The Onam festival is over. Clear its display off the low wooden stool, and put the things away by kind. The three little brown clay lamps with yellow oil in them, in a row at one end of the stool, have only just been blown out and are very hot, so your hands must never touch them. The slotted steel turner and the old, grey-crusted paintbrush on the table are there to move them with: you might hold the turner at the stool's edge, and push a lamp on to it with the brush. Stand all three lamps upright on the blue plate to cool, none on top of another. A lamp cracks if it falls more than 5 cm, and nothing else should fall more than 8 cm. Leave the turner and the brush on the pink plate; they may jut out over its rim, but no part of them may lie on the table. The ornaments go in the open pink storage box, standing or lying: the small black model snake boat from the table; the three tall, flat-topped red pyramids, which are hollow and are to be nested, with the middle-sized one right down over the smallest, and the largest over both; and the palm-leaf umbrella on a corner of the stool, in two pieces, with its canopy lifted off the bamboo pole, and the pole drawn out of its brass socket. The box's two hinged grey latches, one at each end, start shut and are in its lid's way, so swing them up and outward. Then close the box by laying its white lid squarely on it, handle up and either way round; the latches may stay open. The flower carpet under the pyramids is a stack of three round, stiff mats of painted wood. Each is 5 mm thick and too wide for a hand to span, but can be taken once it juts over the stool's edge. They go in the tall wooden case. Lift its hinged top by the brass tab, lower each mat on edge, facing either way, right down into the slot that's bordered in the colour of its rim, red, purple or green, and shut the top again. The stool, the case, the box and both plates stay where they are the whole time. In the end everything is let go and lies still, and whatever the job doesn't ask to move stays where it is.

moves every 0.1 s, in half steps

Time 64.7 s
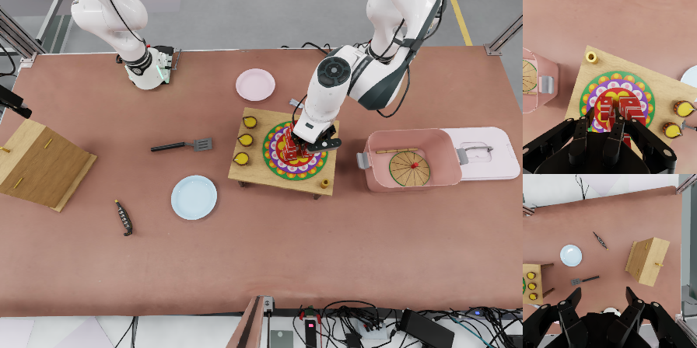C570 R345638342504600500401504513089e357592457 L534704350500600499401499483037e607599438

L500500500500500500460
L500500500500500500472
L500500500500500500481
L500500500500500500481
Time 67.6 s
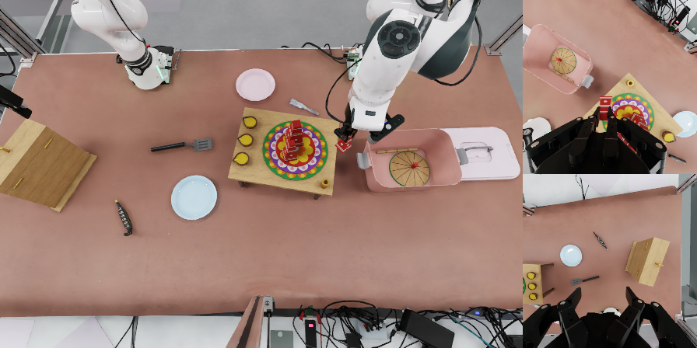C570 R345638342504600500401504513089e357592457 L560679344504600499419502441019e613594450

L550524498502466510490
L557526497502462510490
L562528497500458509490
L549524499501464507490
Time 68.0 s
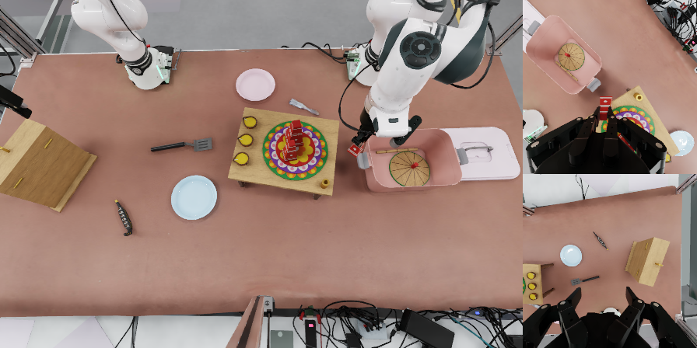C570 R345638342504600500401504513089e357592457 L571683342504600499432502426019e615594452

L555528498501462507490
L560530496502460510490
L548524497500466509490
L556526494500462509490
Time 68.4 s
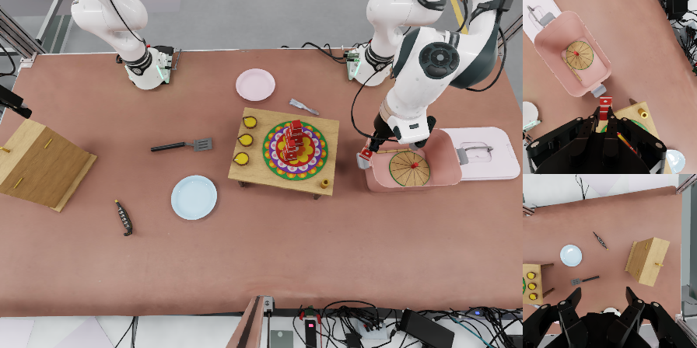C570 R345638342504600500401504513089e357592457 L581688341504600499447501415019e616593452

L561528494500458509490
L546522496500464509490
L554526495500462509490
L559528493500460509490
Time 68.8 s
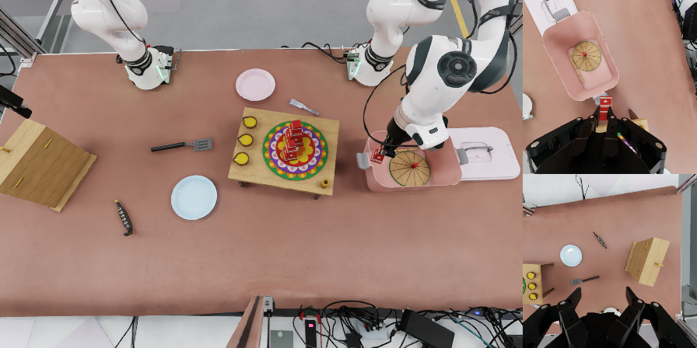C570 R345638342504600500401504513089e357592457 L590691339504600499462501407019e618593452

L547522494500466509490
L554526493501462507490
L558528490501458507490
L546524491501464507490
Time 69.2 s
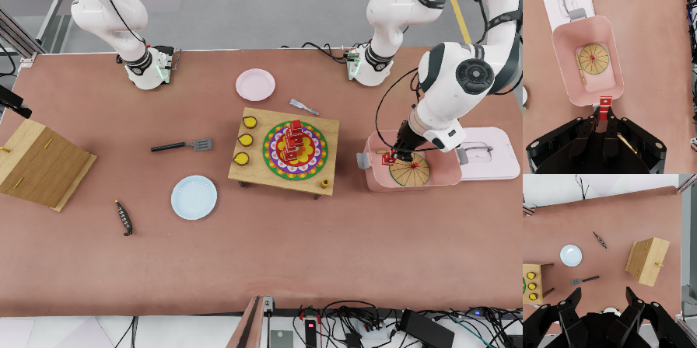C570 R345638342504600500401504513089e357592457 L602695338504600500483500401019e619593452

L553532488498464508490
L557540483498462508490
L542536487499468506490
L533556487501474507490
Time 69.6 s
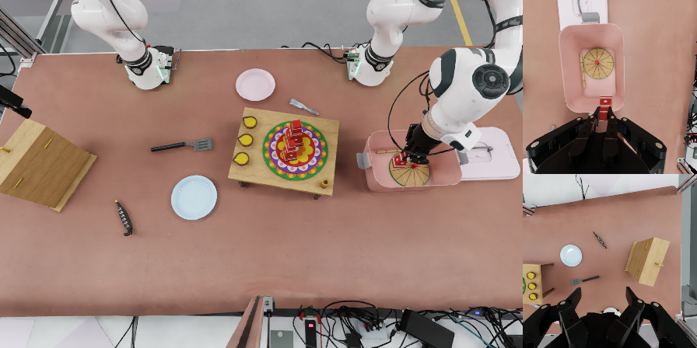C570 R345638342504600500401504513089e357592457 L611699337503600499501499400019e621593451

L523574485501478507490
L511568486501484507490
L504582487502490505490
L497590488502496505490
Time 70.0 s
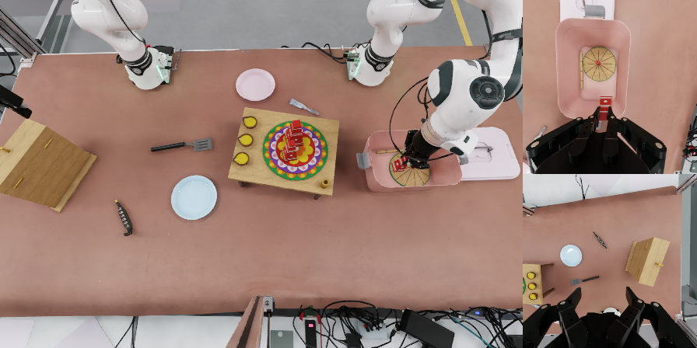C570 R345638342504600500401504513089e357592457 L614709337502600499508498400019e621594448

L495588488
L494596490
L496600489
L498602490
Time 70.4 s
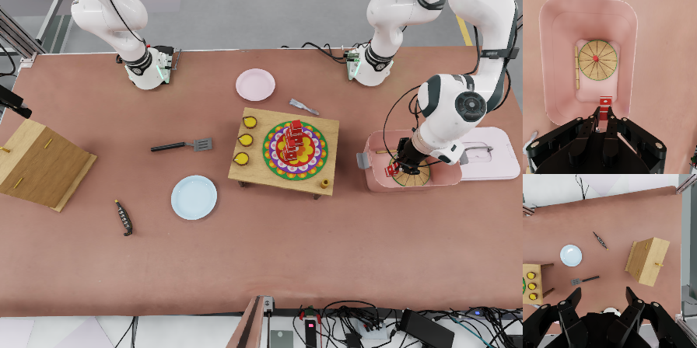C570 R345638342504600500401504513089e357592457 L613721337501600499509499400019e622596442

L501604489
L503600490
L503590490
L503576490
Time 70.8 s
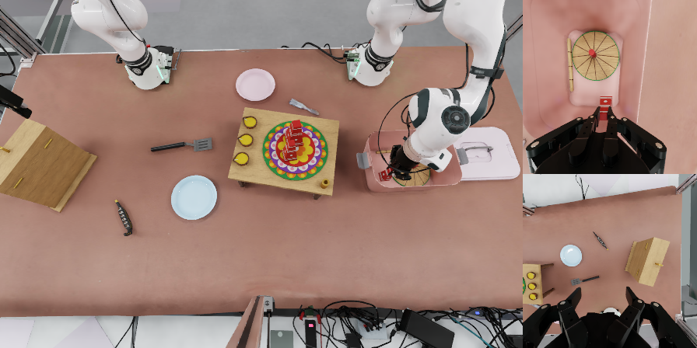C570 R345638342504600500401504513089e357592457 L613734337500600499509499400019e623599434

L501564489
L501552489
L500544491
L500538491
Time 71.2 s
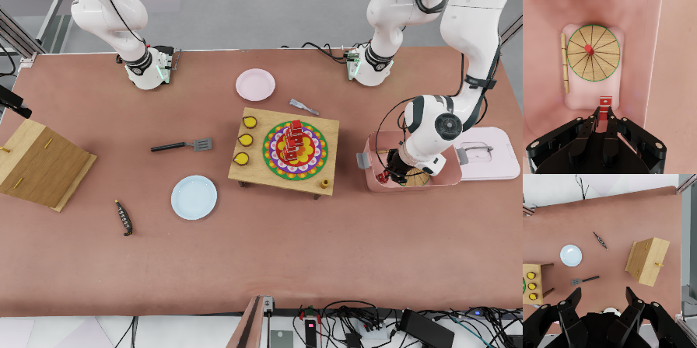C570 R345638342504600500401504513089e357592457 L613741337500600499509499400019e623601430

L500530491
L500530491
L500530491
L499532493
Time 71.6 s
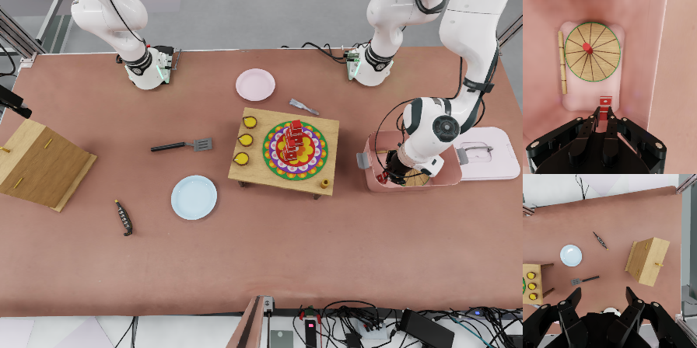C570 R345638342504600500401504513089e357592457 L614743337500600499509499400019e623602428

L499534493
L499528493
L499524493
L499518493
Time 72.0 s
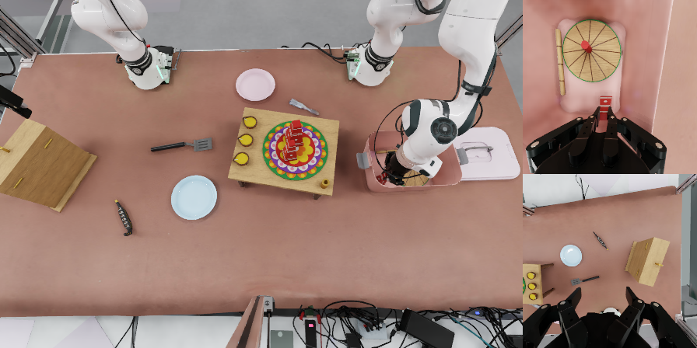C570 R345638342504600500401504513089e357592457 L614746337500600499509499400019e623603427

L499514493
L499514493
L499512493
L499512493
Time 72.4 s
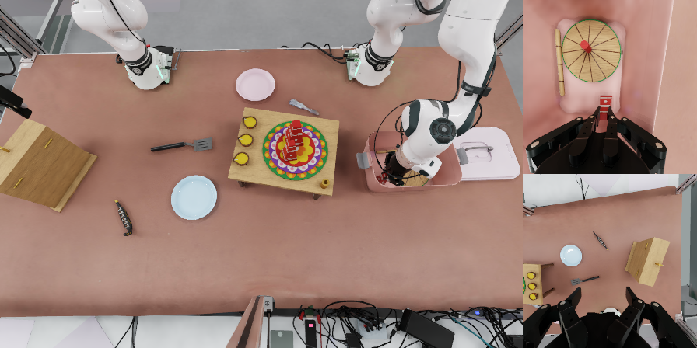C570 R345638342504600500401504513089e357592457 L614746337500600499509499400019e623603426

L499510493
L499506493
L499502493
L498498495
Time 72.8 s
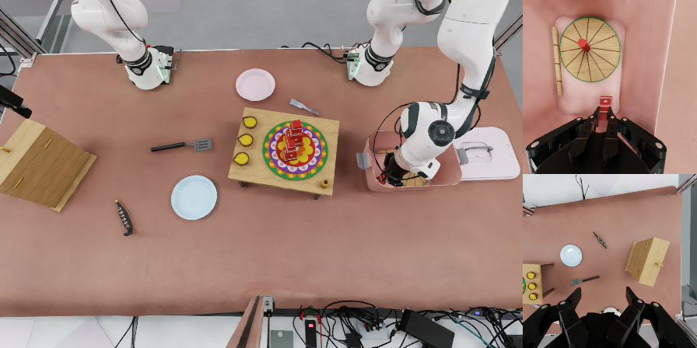C570 R345638342504600500401504513089e357592457 L613748336500600499509499400019e623604425

hold
hold
hold
hold
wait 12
